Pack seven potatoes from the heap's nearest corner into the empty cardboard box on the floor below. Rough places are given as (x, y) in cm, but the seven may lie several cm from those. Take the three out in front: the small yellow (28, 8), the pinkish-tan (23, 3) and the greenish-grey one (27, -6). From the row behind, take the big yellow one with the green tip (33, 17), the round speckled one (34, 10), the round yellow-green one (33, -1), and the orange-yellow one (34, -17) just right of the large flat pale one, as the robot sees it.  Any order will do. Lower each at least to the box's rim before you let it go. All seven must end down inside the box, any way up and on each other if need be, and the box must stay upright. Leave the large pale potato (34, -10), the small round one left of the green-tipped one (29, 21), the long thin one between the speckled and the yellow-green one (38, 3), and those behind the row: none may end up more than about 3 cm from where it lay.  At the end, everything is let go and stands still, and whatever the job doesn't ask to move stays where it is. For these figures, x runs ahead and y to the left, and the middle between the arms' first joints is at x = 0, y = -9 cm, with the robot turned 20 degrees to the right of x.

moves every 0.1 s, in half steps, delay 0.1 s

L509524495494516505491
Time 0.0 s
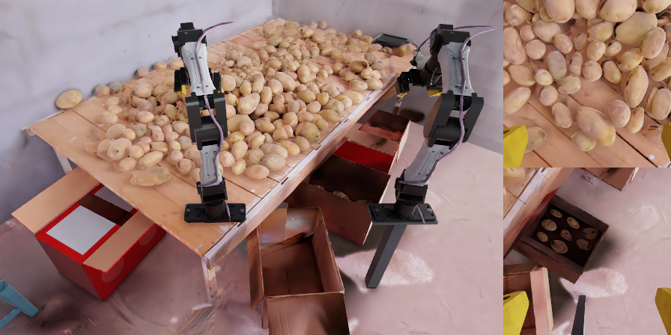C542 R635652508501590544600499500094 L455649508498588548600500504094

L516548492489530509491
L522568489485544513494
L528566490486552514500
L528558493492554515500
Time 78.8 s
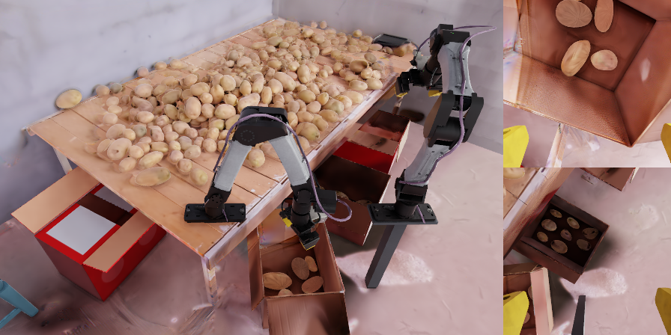C542 R635652508501590544600499500094 L536738432500600504550504414094

L458354566513492513500
L450360578511494514500
L444366586511496514500
L437378599511498514500
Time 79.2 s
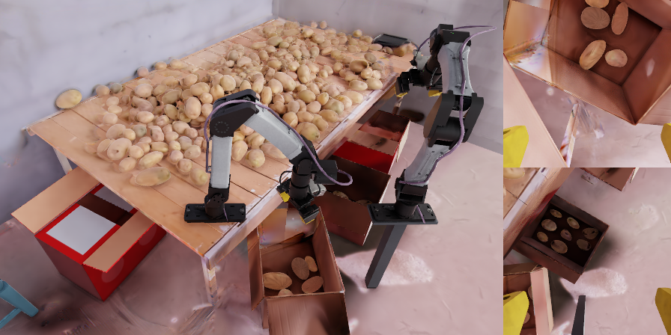C542 R635652508501590544600499500094 L533716443498600508556508418094

L433386605511500514500
L438410598510502512500
L443432588509504511500
L450446578506506508500
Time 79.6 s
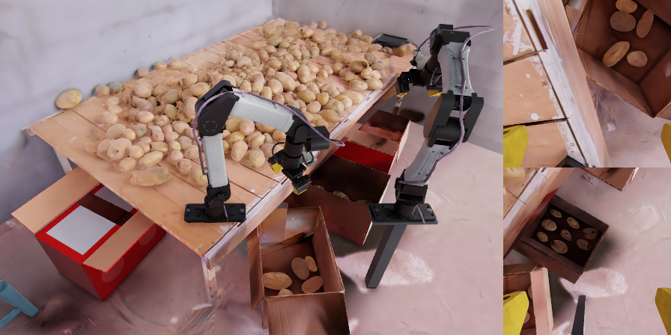C542 R635652508501590544600499500094 L526702459493599512560514421094

L456456578507506505500
L462460583507506502500
L465464586508506501500
L466472588510506500500
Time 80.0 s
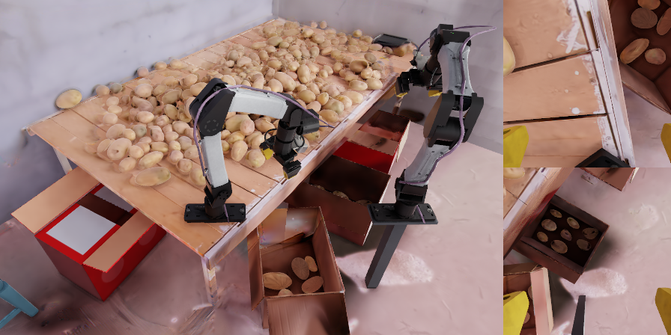C542 R635652508501590544600499500094 L519698472489599512561517422094

L466480588510506500500
L469488588510506500500
L476496593512506498500
L482502591512506498500
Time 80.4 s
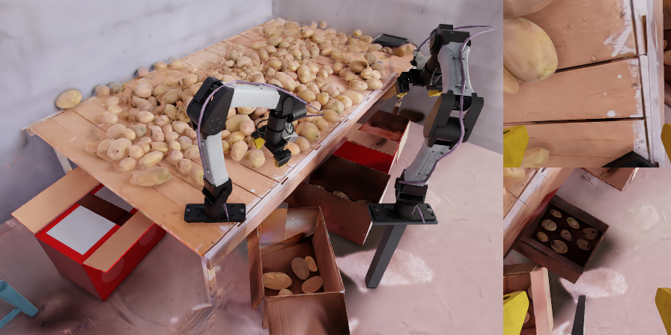C542 R635652508501590544600499500094 L511697484486598513561519423094

L486504584513506497500
L492500574512506495500
L497498565512506495500
L500498557512506495500
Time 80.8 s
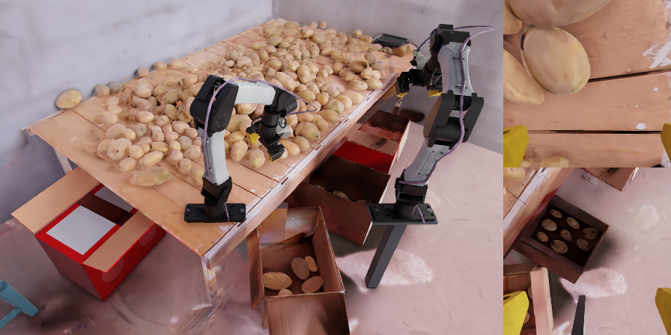C542 R635652508501590544600499500094 L507700493485598514561520423094

L501498548512504495500
L502498543512502495500
L502496540509502495500
L501496538509500495500
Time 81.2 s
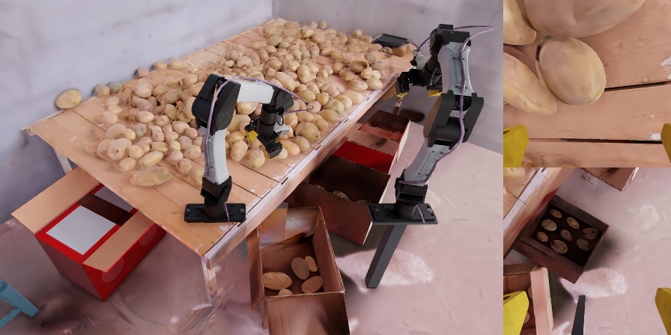C542 R635652508501590544600499500094 L507701497485598516560521423094

L501496536509500495500
L501494536509500495500
L504494533509500495500
L505492527509500495500
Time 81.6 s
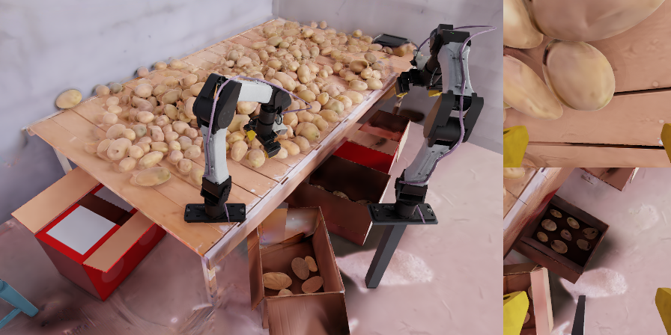C542 R635652508501590544600499500094 L505703500485598516560521423094

L508490525509500495500
L508488522509500495500
L507488521509500495500
L507488521509500495500
L507488521509500495500
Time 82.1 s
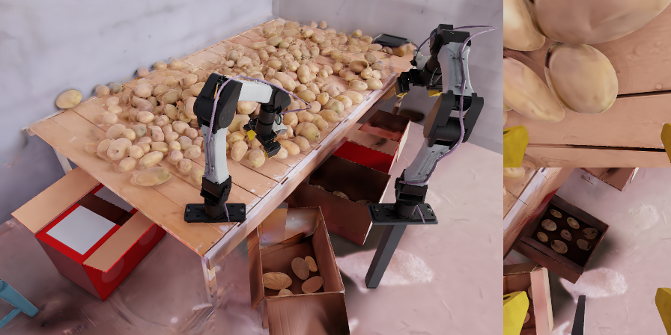C542 R635652508501590544600499500094 L506703500486598516560522423094

L504488517507500496500
L503492513506500498500
L502494506
hold
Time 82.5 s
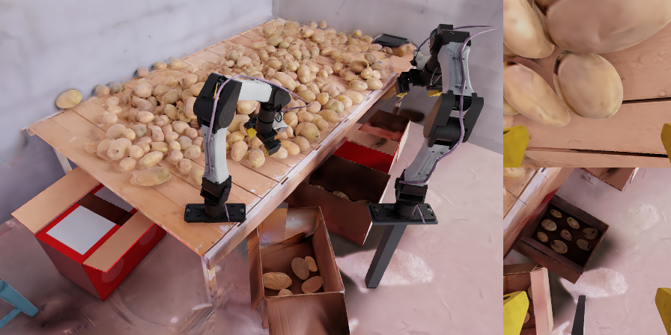C542 R635652508501590544600499500094 L506702503487597519560523424094

hold
hold
L495526507501496502500
L493552514500492503500
L487574516498490504500
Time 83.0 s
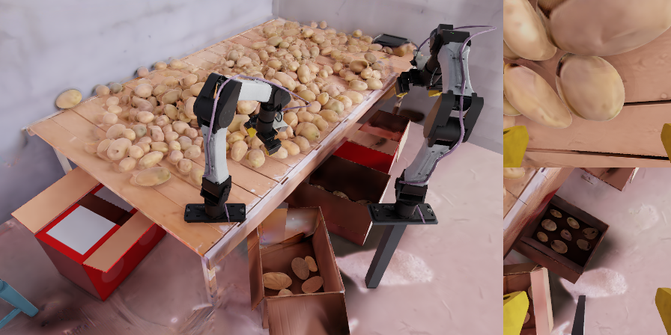C542 R635652508501590544600499500094 L507702504488597521561524425094

L485578507494490505500
L484570503495492504500
L490556503
L491552502
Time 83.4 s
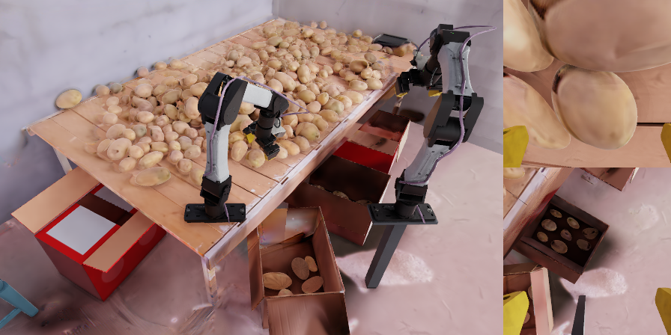C542 R635652508501590544600499500094 L505711507486597520563524426094

L490550498
L489546496
L488542495
L488540492495500504500
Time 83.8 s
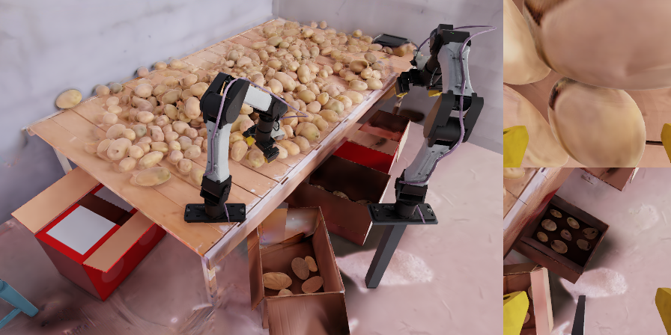C542 R635652508501590544600499500094 L505716508486597521564525427094

L487540490494500505500
L488540489494500505500
L487536487494500505500
L486530486493500504500
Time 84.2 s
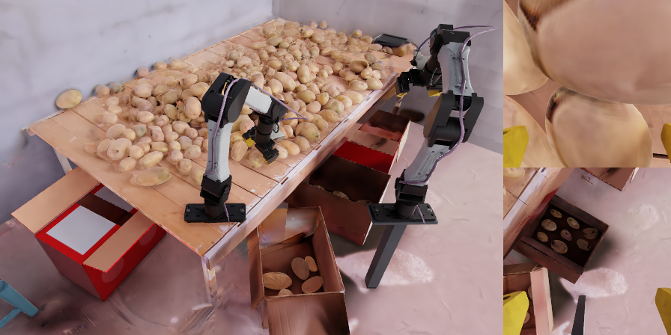C542 R635652508501590544600499500094 L505718509486597521564525427094

L487526485493500504500
L487524485493500504500
L490524482493500504500
L489524481491500505500
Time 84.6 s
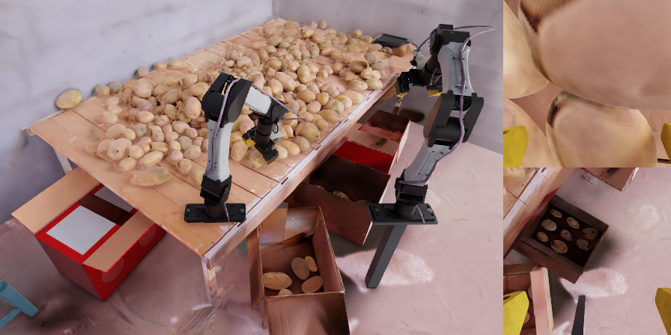C542 R635652508501590544600499500094 L504719509486597522564525428094

L490520482493500504500
L494512489
L498504494
hold
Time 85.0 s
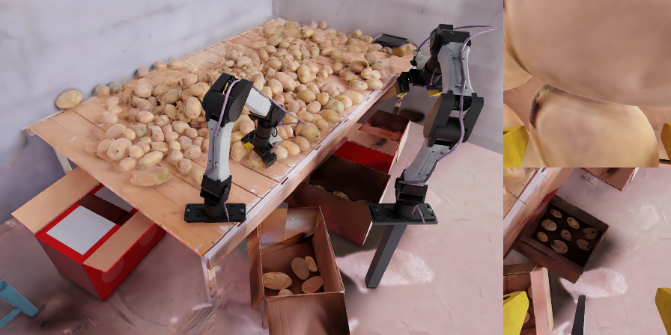C542 R635652508501590544600499500094 L503721507484597519563524427094

hold
hold
L501500502500500500460
L501500502500500500460
L502500499500500500460
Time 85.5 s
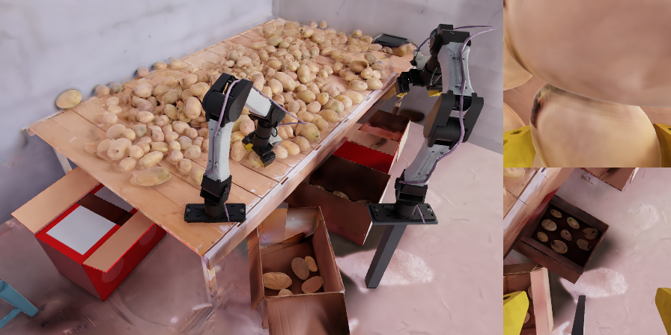C542 R635652508501590544600499500094 L503721507484597519563525427078

L502500499499500498460
L502500499499500498460
L504472486
L505446475
L520424442
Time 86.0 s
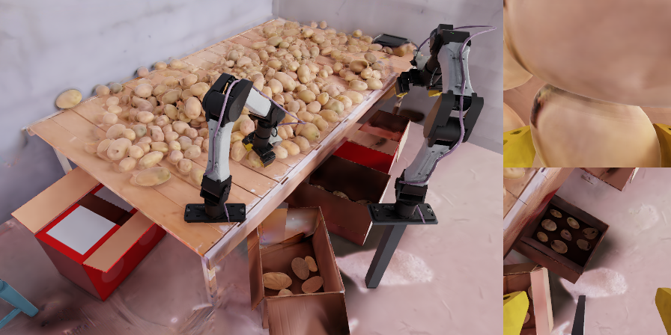C542 R635652508501590544600499500094 L503721506484597517564524426078

L533404418502498496490
L544410409502496496490
L537428410499492496490
L528444417497488497490
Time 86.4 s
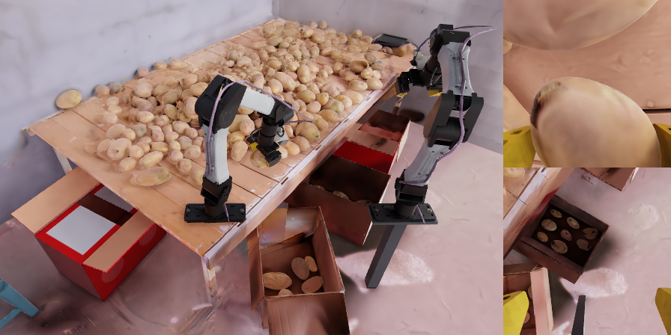C542 R635652508501590544600499500094 L509710493486598517562522425078

L526454419497488497490
L529456416499488496490
L532460416501488494490
L532470416501488494490
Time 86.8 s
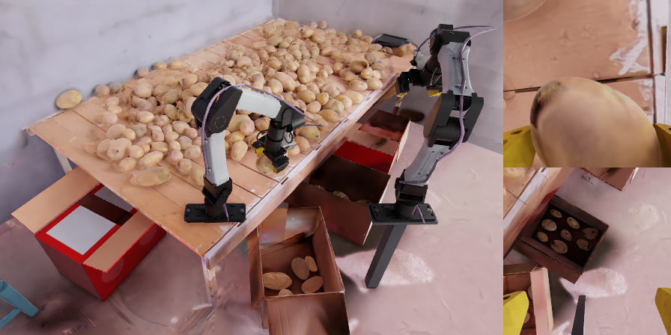C542 R635652508501590544600499500094 L515707478487598514563520425079

L529478416501486494490
L529484416499486493490
L526494416498486494490
L525504417498486494490
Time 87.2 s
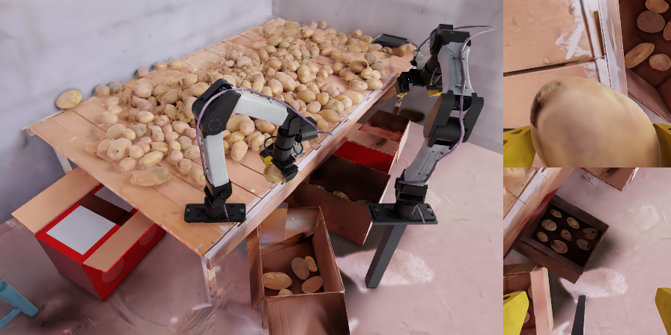C542 R635652508501590544600499500094 L521707466489599513564517425078

L521514418497486497490
L522528422497486497490
L527538429499486496490
L528546433499486496490
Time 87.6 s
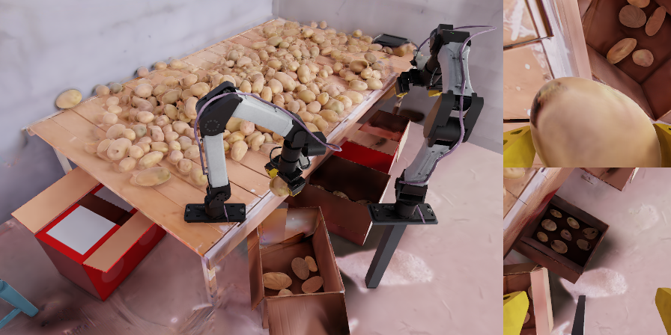C542 R635652508501590544600499500094 L525711453489599511566515426078

L527554439498486494490
L528560443496488493490
L528562446498488491490
L529566450498490491490
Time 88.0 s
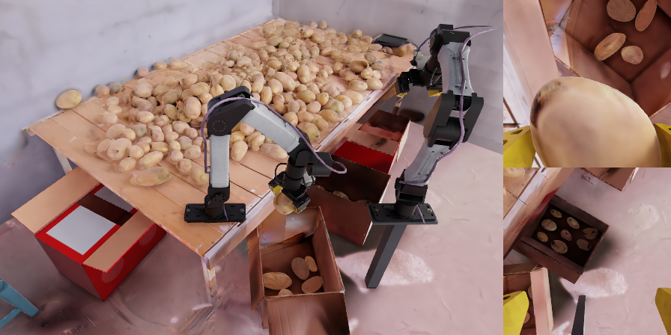C542 R635652508501590544600499500094 L528721444489599508568513428078

L531570453498490491490
L530572457497490490490
L528576461497492490490
L526576463497492490490
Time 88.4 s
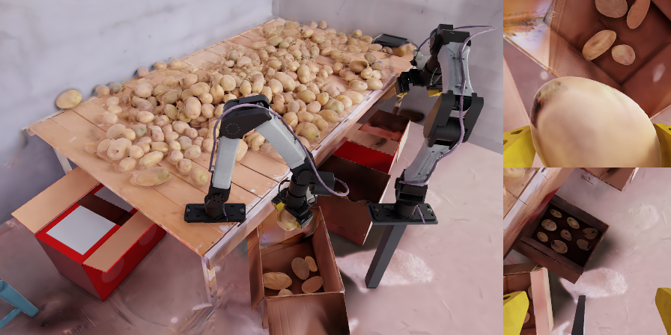C542 R635652508501590544600499500094 L530734437490599506570511430078

L528578464497494490490
L526580468497494490490
L524582472497494490490
L522582474497494490490
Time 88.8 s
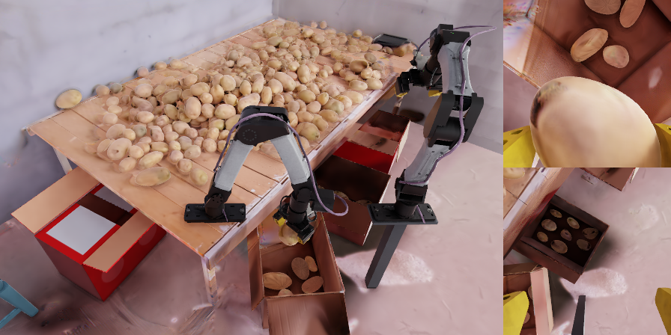C542 R635652508501590544600499500094 L532748433491600504572509431078

L522582477497494487490
L522582477495496488490
L522582479495496488490
L520584481497496490490
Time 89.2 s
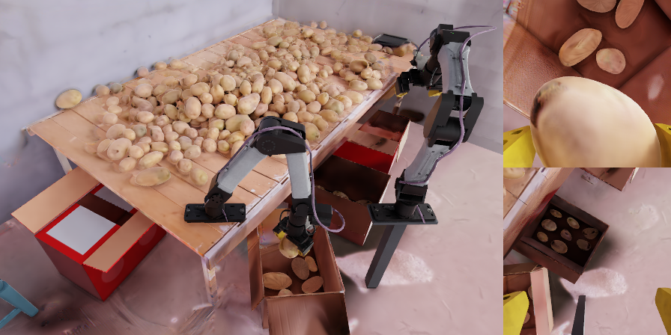C542 R635652508501590544600499500094 L533762431493600502574506433078

L523584481495496488490
L529582481497496487490
L533576483497496487490
L533566486498498488490
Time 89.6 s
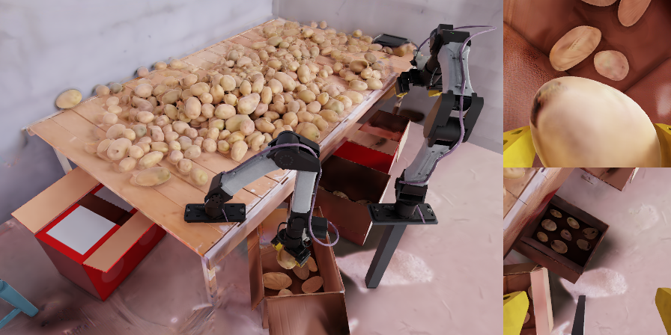C542 R635652508501590544600499500094 L532777429494600501575505434078

L527554488500498490490
L521544491499500493490
L515534490
L511528491
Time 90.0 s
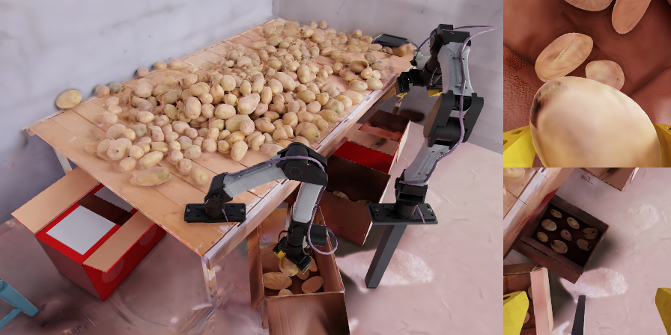C542 R635652508501590544600499500094 L535785429497600500575502434078

L509522492
L506520492
L504518492
L502518493
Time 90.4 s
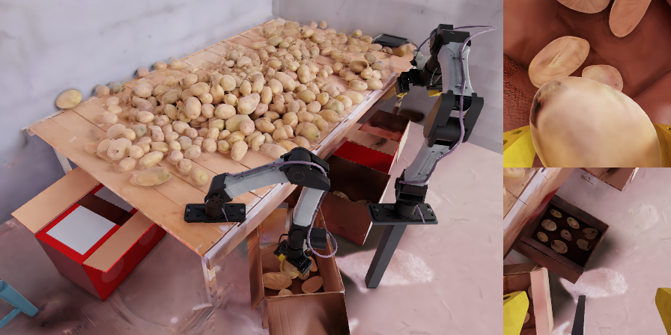C542 R635652508501590544600499500094 L536789428498600500575501434078

L501518494
L501516494
L501510494
L502504493
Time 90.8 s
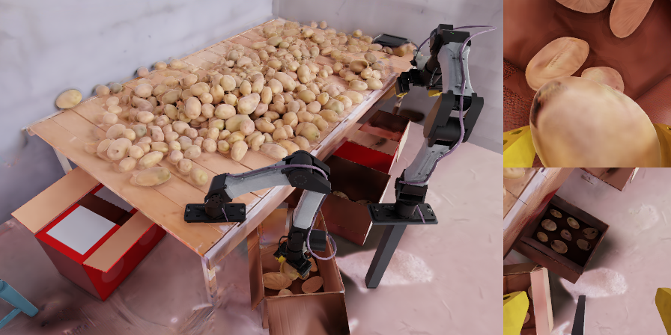C542 R635652508501590544600499500094 L535791428498600500575501434078

L502502493
L501500494
L501500494
L498502494
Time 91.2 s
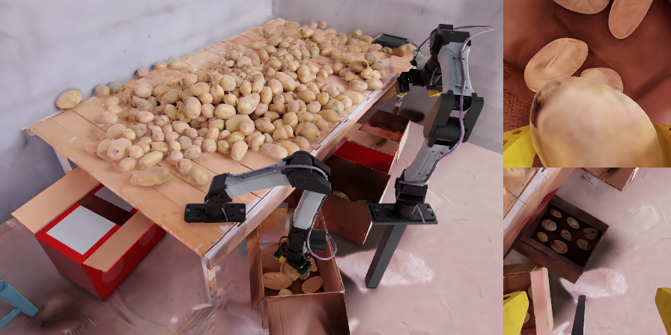C542 R635652508501590544600499500094 L536791428499600500575501434078

L499502496
hold
L496500501
L494500502
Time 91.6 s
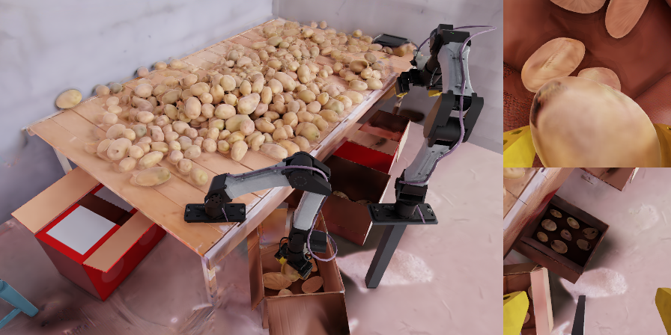C542 R635652508501590544600499500094 L536791427499600500575500434078

L494500502
L494500502
L496500501
hold
hold
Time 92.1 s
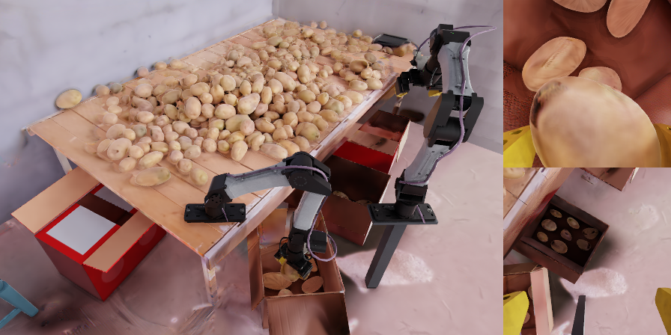C542 R635652508501590544600499500094 L536791428498600500575501434078

hold
hold
hold
L500500500502500499517
L500500500502500499517
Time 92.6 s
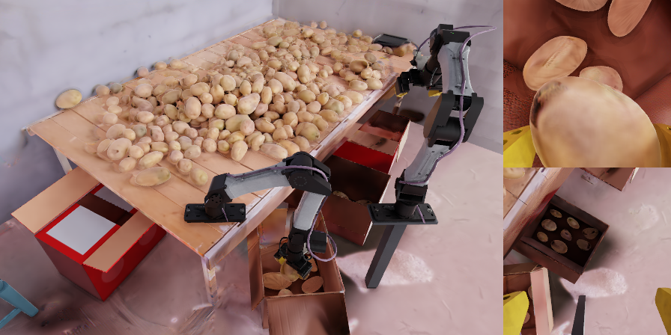C542 R635652508501590544600499500094 L536791427498600500575501434086

L501500502502500499516
hold
hold
hold
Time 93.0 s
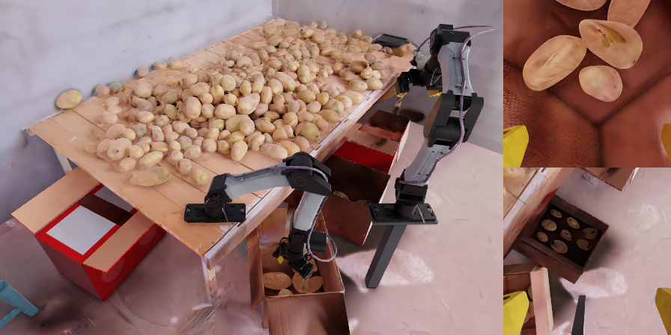C542 R635652508501590544600499500094 L536791427498600500575501434094

L501450504
L499402506
L509356508503498497500
L520336512506498495500
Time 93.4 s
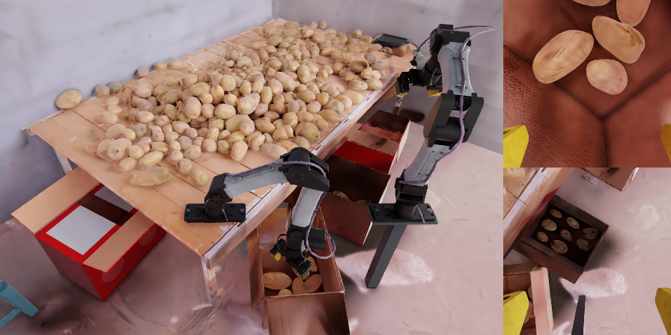C542 R635652508501590544600499500094 L533781428497600501575503434094

L521340519509496495500
L497348531513494503500
L479354543513492510500
L475356554516490513500
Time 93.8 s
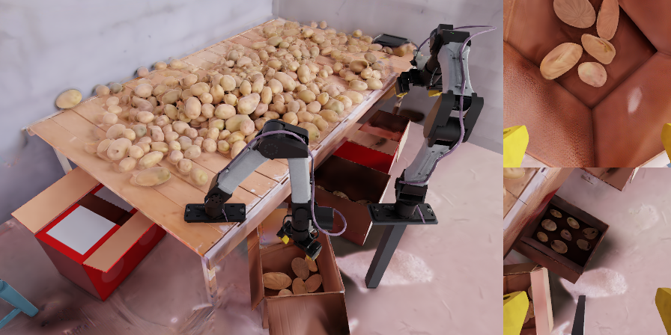C542 R635652508501590544600499500094 L540755430504600505576500435094

L474358566516492513500
L479358572517494512500
L486360584518496509500
L488362593518496509500
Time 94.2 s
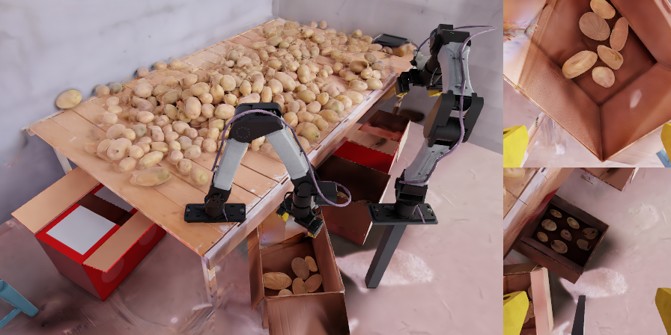C542 R635652508501590544600499500094 L539734440502599512580505440094

L487370604516498507500
L485378611515500508500
L486392615515502508500
L490402617515502508500
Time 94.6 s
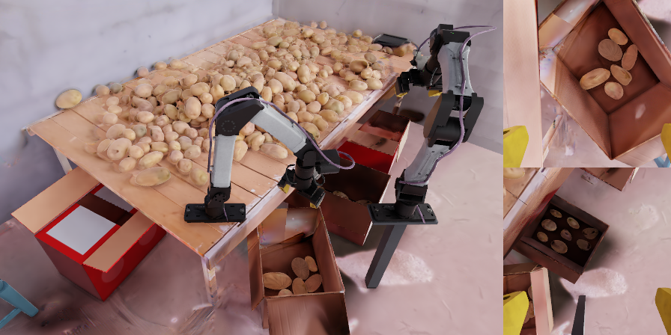C542 R635652508501590544600499500094 L539716457500598519583511446094

L493422607515504506500
L495434598513506503500
L496446589511506504500
L501452590510506502500
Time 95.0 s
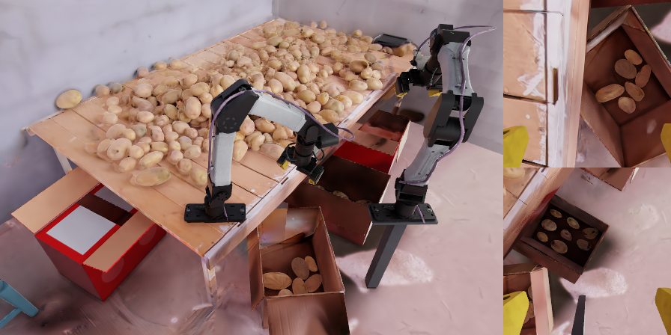C542 R635652508501590544600499500094 L538707473497597525584515448094

L507460593511504501500
L505468594511504501500
L504474596511504501500
L508476597510504500500
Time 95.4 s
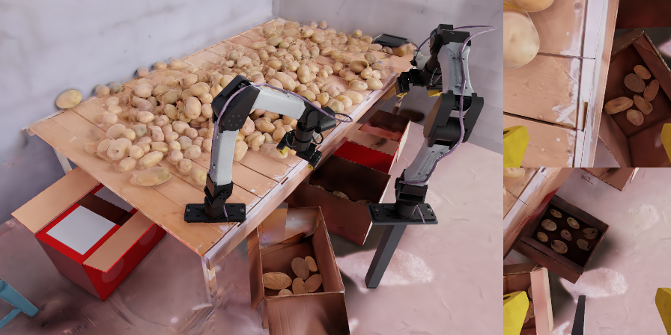C542 R635652508501590544600499500094 L539703487496596528585518450094

L510476600512504498500
L511482595512504498500
L510484585512504498500
L514486574510504497500
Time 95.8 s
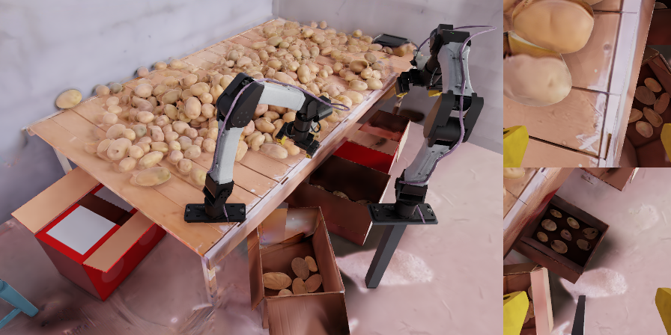C542 R635652508501590544600499500094 L538703500494595531585521451094

L516486567511504494500
L517484558511502494500
L515484553511502494500
L515484547511502494500
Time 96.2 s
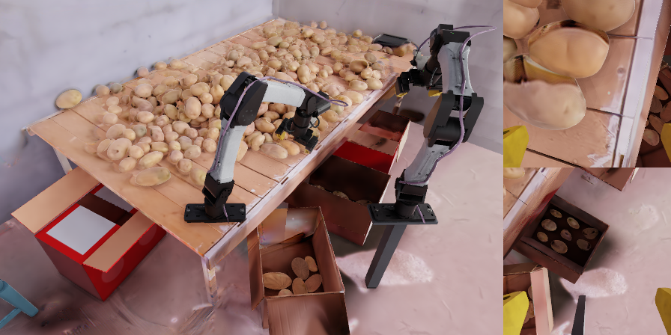C542 R635652508501590544600499500094 L538703506493594532584523451094

L514484543509502492500
L513484541509500492500
L514484543509500492500
L514484543509500492500
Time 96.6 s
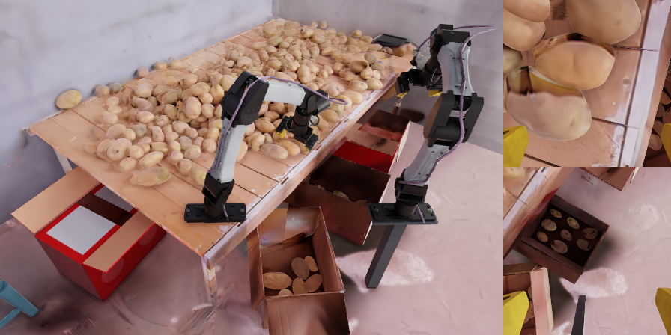C542 R635652508501590544600499500094 L539703509493594533584523452094

L513486538509500492500
L513484531508500494500
L513482525508502494500
L513482525508502494500
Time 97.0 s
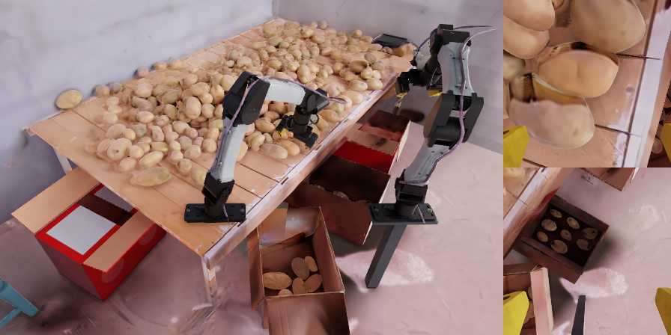C542 R635652508501590544600499500094 L539704511494594534585523452094

L512482524508502494500
L512484524508500494500
L509486521506500495500
L506492513
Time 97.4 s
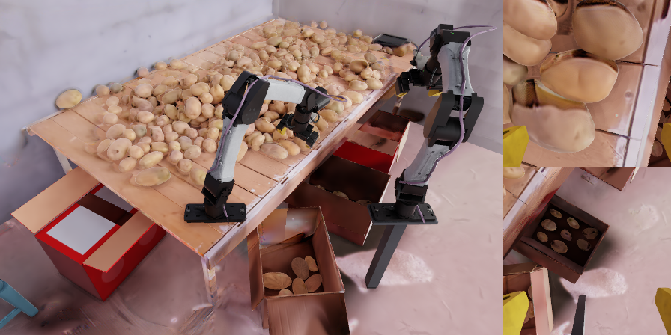C542 R635652508501590544600499500094 L540702514496593536585522452094

L502498506
hold
hold
hold
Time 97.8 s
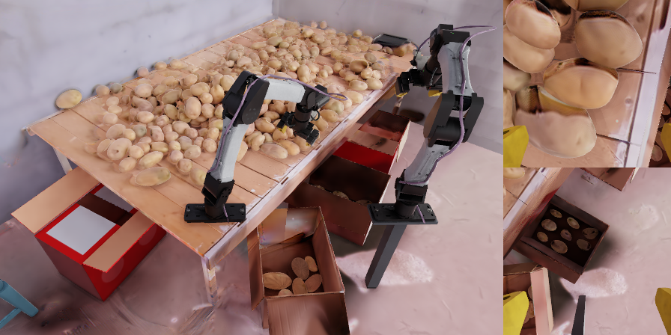C542 R635652508501590544600499500094 L540702514496593536585523452094

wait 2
L491500495500514500500
L482500491500526500500
L477500488500530500500
L478490482499532498500
L489482486501532494500
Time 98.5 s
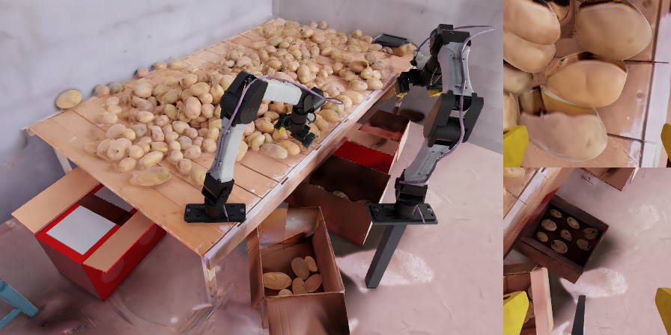C542 R635652508501590544600499500094 L536704514496593536578525443094

L492482484499532493500
L490488482499532493500
L493490482498526494500
L496490483498522494500
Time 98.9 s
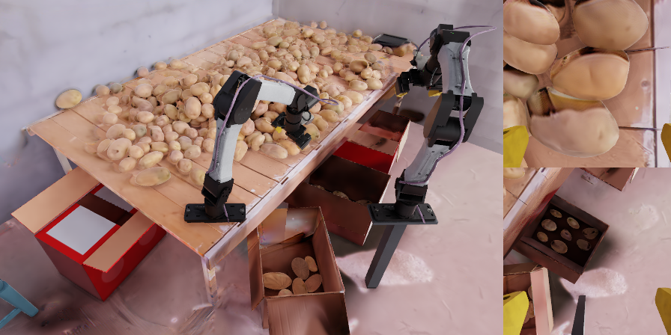C542 R635652508501590544600499500094 L534703513501593537570525433094

L497490484498520494500
L497492484496516493500
L499490486496510493500
L501490486498506491500
